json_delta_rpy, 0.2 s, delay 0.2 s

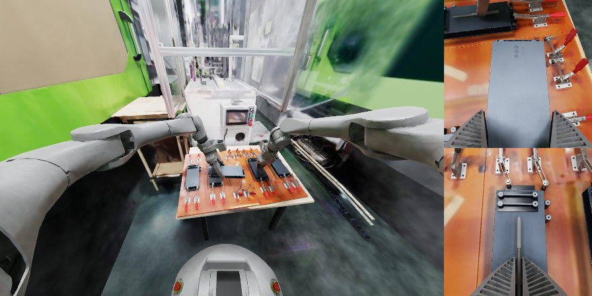R 668 -231 51, 34 5 -94, 14 -99 0, 5. L 584 20 105, -1 -42 -91, -100 2 0, 88. Base. Camera 49 25 659, 81 0 -58, 0 -100 0

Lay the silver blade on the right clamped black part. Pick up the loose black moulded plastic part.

{"right": {"position": {"x": 0.1, "y": 0.8, "z": -0.4}, "grip": 0.22}, "left": {"grip": 0.40}}
